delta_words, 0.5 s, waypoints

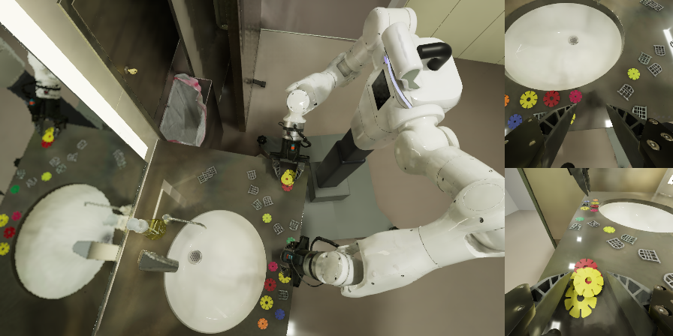R 130 1051 302, -9 57 -81, -99 0 10, 51. L 108 996 18, -40 91 14, 27 -3 96, 51. Camera 1071, 0 95 31, 100 0 0

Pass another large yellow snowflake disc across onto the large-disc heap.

R right 2 up 10 away 1 tipaway 0 open 3 L right 6 down 23 near 49 tipaway 0 close 1
